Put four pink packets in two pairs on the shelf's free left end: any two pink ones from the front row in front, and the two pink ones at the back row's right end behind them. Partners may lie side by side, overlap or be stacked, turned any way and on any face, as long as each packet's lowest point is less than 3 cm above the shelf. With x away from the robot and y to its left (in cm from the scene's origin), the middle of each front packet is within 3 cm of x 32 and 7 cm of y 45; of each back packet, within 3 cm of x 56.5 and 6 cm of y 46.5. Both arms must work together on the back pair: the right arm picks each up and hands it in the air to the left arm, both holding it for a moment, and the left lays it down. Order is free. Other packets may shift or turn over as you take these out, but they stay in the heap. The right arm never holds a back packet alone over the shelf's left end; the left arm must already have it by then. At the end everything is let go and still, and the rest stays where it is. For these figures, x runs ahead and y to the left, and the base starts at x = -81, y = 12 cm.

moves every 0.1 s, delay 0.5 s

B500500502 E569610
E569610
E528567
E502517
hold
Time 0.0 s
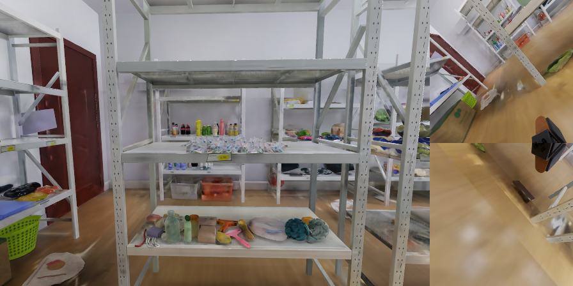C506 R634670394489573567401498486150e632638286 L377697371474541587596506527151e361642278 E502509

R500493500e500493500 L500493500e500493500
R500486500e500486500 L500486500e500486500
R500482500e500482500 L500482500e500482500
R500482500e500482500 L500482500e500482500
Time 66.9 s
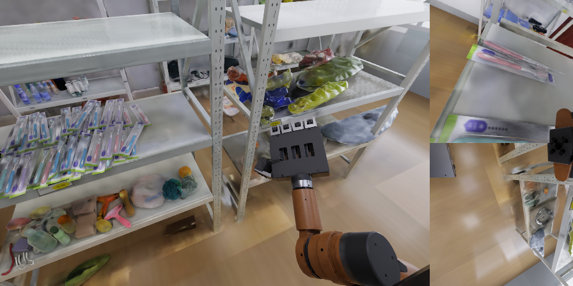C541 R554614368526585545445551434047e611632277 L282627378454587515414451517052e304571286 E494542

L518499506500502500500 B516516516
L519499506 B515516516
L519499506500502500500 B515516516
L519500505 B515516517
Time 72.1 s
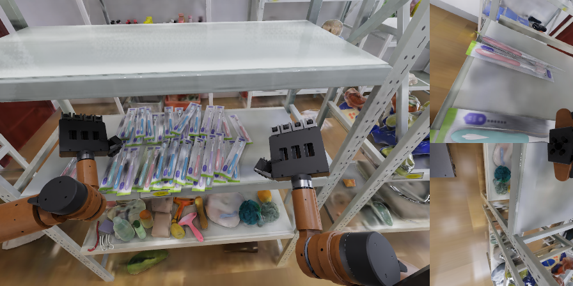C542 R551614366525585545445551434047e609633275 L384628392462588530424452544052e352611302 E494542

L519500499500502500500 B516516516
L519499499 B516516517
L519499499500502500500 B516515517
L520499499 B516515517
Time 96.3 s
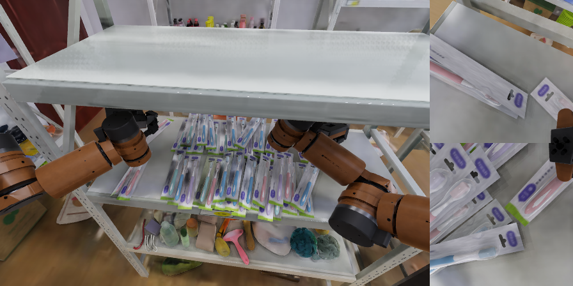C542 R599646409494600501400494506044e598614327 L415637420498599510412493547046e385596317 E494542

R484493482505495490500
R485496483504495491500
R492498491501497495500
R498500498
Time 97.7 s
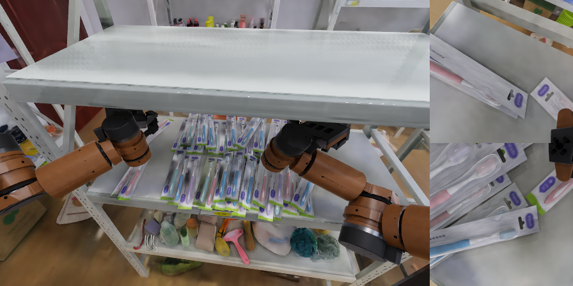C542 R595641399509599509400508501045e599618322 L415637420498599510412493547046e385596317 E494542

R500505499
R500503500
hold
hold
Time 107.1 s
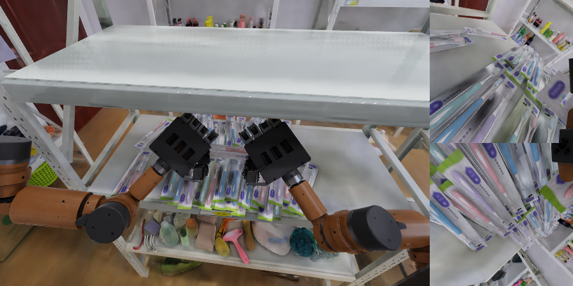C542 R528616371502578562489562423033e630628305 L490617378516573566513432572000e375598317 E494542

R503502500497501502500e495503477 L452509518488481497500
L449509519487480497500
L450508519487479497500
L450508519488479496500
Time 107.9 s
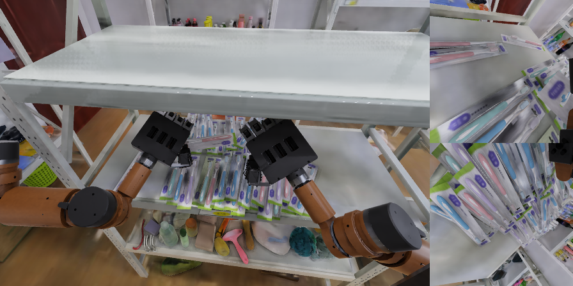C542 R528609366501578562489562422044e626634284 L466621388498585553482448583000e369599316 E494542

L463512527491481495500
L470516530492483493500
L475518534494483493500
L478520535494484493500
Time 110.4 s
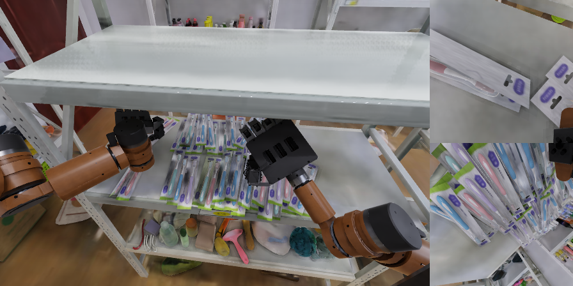C542 R528609366501578562489562422044e626634284 L421645423498600510416493553034e389596316 E494542

L524479457508521510505
L525478457508520510500
L525477458509518510506
L526476459510516510505
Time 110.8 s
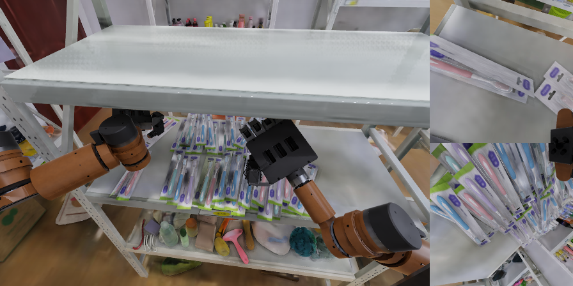C542 R528609366501578562489562422044e626634284 L425633415495599512420489559048e381596318 E494542

L521481467507513508500
L515486477505509505500
L507493489503504502500
L502498497e501492504
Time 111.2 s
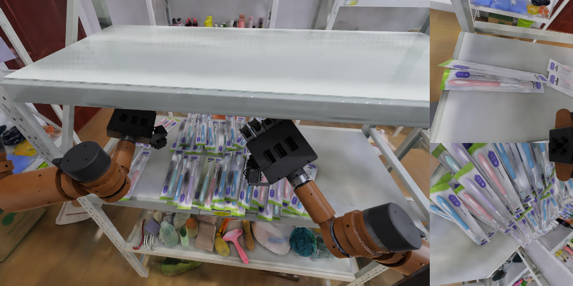C542 R528609366501578562489562422044e626634284 L435624397485595527444470577055e368597318 E494542

Le501492504
hold
hold
hold
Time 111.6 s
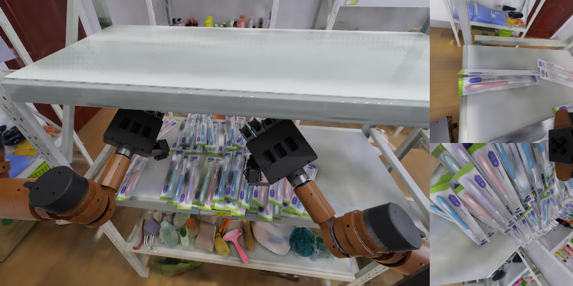C542 R528609366501578562489562422044e626634284 L443616385481590539461457581058e365595319 E494542

hold
hold
hold
hold
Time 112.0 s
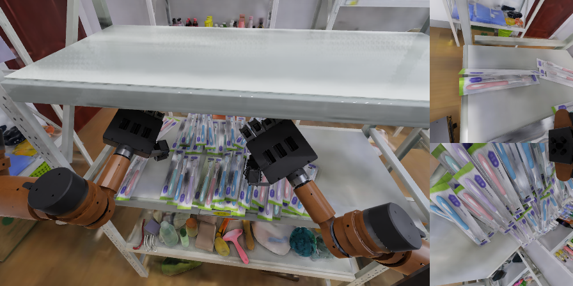C542 R528609366501578562489562422044e626634284 L443616384481590539461457581058e366594320 E494542

hold
hold
hold
hold
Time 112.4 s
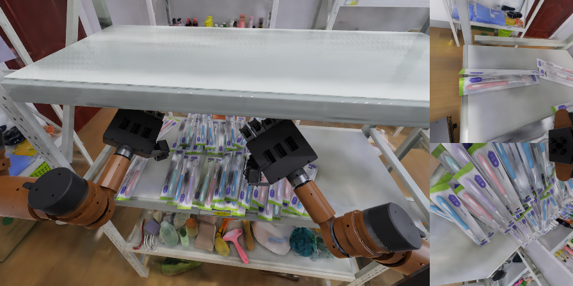C542 R528609366501578562489562422044e626634284 L443616384481590539462457581058e366594319 E494542

hold
hold
hold
hold
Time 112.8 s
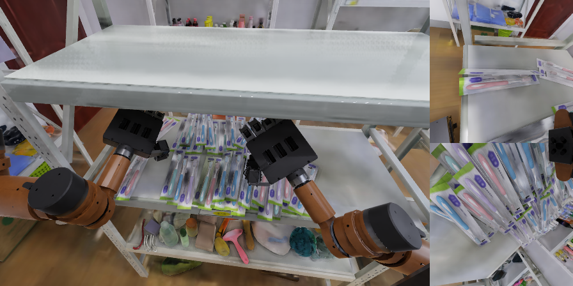C542 R528609366501578562489562422044e626634284 L443616384481590539462457581058e366594320 E494542

done
